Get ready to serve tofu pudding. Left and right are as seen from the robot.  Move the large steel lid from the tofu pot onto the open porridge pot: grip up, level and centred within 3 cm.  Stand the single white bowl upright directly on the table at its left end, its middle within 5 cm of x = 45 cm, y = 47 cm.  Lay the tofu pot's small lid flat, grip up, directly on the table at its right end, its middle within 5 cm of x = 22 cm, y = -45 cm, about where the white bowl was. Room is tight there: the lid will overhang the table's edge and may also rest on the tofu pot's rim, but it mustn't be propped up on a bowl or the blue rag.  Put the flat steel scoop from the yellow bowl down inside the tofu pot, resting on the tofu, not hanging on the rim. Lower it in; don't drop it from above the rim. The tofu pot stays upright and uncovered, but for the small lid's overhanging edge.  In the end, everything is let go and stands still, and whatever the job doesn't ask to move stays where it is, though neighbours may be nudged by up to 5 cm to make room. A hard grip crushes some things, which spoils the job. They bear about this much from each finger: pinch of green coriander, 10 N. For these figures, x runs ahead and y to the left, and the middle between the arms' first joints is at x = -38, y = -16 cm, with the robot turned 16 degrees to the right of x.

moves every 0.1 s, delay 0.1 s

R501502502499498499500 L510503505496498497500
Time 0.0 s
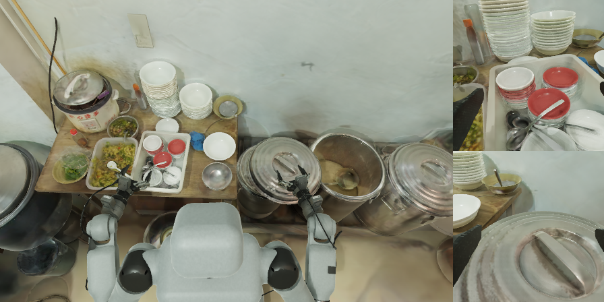C560 R574766381475528593596498527101e586777225 L412765381526523594596500473100e401780226

R502504504497496498500 L520506511492497494500
R505506507495494497490e536478511 L539505518488496491500e454488526
R506507509495492497490e544470514 L547507522484494489500e421467540
R509513510493490496485 L558517523479494488500e415467570
R510515511492489495490 L564522525475493487500e436485602
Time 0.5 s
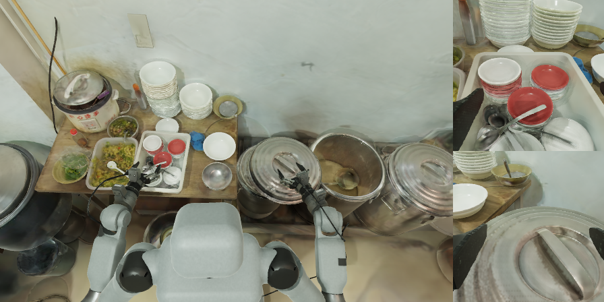C560 R574769384465535587592497538091e600769230 L423767388522536591597482484100e388779240

R511513513492489495485e544460530 L568524527473493486500e464503626
R510512514491488495489e544454532 L571524528471492485500e490512640
R511516513490488494484 L573523530471492486500e513512643
R512516514491489495489 L575520531471493486500e531507637
R510514513492489495486 L573516532474494486500e540498618
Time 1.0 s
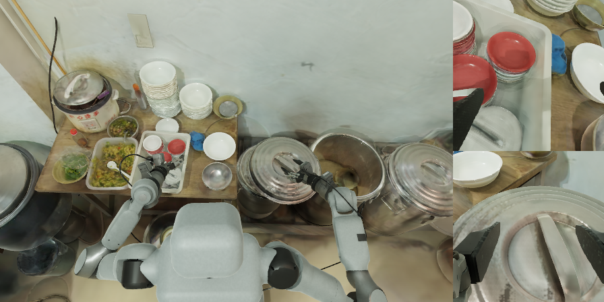C560 R577775389450551570581498559070e620750246 L450777399521564574590457511100e381780284

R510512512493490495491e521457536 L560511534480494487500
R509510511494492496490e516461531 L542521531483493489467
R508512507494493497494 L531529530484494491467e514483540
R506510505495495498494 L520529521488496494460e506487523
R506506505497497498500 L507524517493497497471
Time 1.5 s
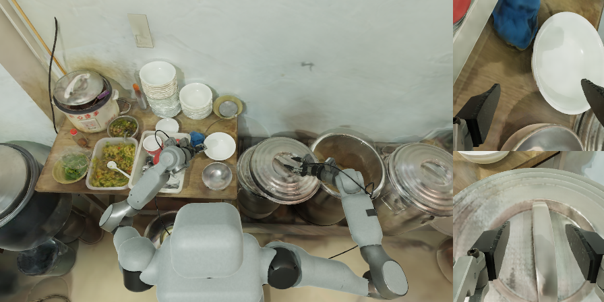C560 R580780394443561555570500572054e629733261 L476788412530581551577448537069e395775321

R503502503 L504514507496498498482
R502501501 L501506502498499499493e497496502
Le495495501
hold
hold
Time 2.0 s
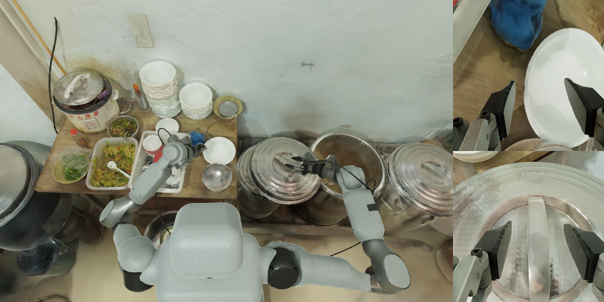C560 R581781395443563552568501573052e630730265 L477792415531582547575449541046e395773323

hold
R498507503 L502507491
R495513505 L503513482
R494518505499499500492 L506521489500501501490e487495492
R494520504499498500492 L509525501500501501490e490491500
R496520503499499499492 L506524507500500501487
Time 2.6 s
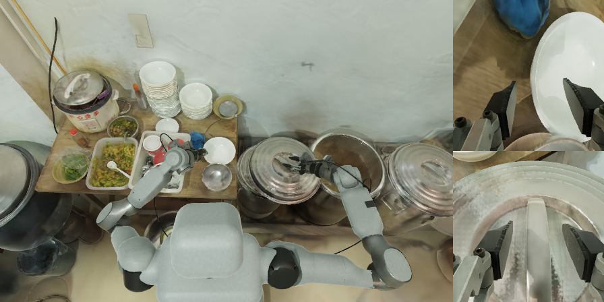C560 R579785397442562552567501574047e631726268 L479798412531582548575448541040e393773321

R497517502499500499495 L505520509500500500492
R498510500499500500460 L503512505499500500465
R500505499499500500460 L500505501499500501468e497495503
R501502500499500500472 L500501500500500501481e496494502
R501502499499500500478 L500500500500500500492
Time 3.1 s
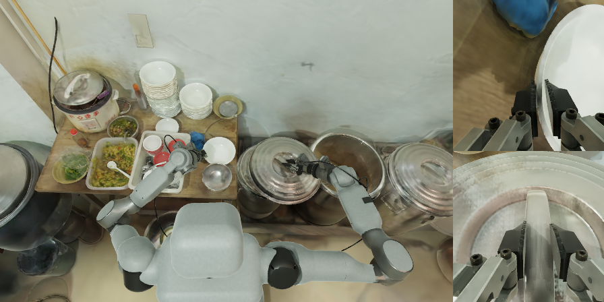C560 R578790398442563552567501574024e632722271 L481804414531583547575449541009e393772322

R501502499500500500477 L500500500500500500492
R500502499500500500477 L500500500500500500492
R500490499 L500496509
R501478499 L500493519
R499471502 L500479517
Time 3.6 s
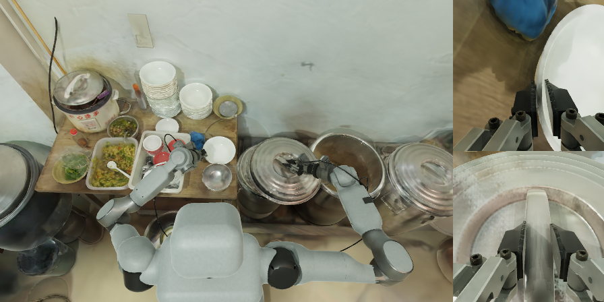C560 R578790397442564550567502574024e632723271 L481804416530583547576449541009e393770324

R497466506503499501490 L500468509e496479517
R496474506503499501490 L501467506e492476514
R497485505503500501490 L499475504
R497490504 L501488501
R498490504 L501494501
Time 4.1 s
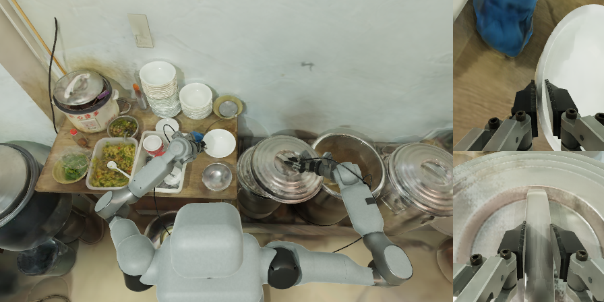C560 R578783397442564550567503574024e631725269 L481793420530583547576449541009e393763330

R498490504 L501497500e497496501
R498490504 L501498500
R498492503 L501498501
R498495501 L501498500
R499497501 L501498500
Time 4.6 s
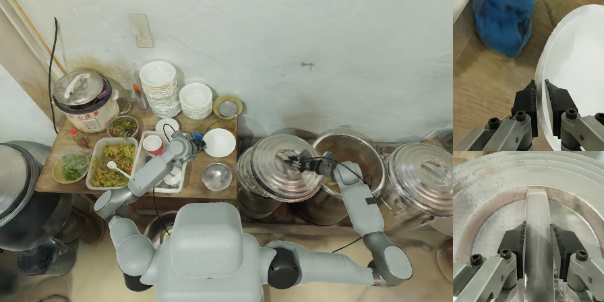C560 R578781398442563551567502574024e631725269 L481792420530583547576449541009e392762330

R499499500
R500500500
hold
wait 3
R507500501500501499490 L493487497
R515500503500503499490 L487474494500498500492
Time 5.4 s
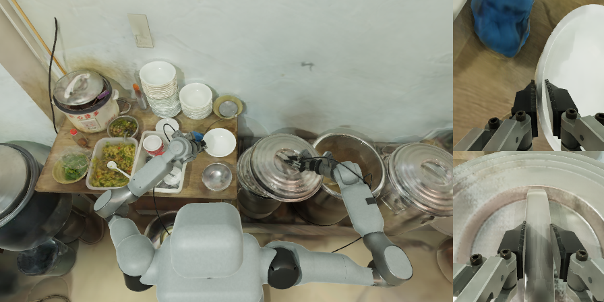C560 R578781398442563551567501574024e631725269 L481791419530583547576449541009e391761330

R524499504500505500490 L473457492502495500492
R529500505500506500490 L466448488502495500492e470464495
R535500506500508500490 L449456487501492500492e460462482
R539499506500509500490 L436468487501488501492
R543499507500509500490 L430485484501487501492
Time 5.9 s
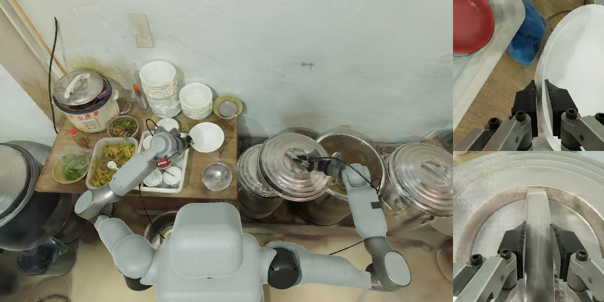C560 R591781399447563557574501567024e631729266 L462773414525583550570449549009e378749325

R544499508500509500490 L431493485501487500492
R545500507500510500490 L429500484500486500492e466479449
R545500506500510500490 L429499484500486500492e469476447
R545500507500509500490 L427499484500486501492
R545499507500509500490 L428500484500486500492
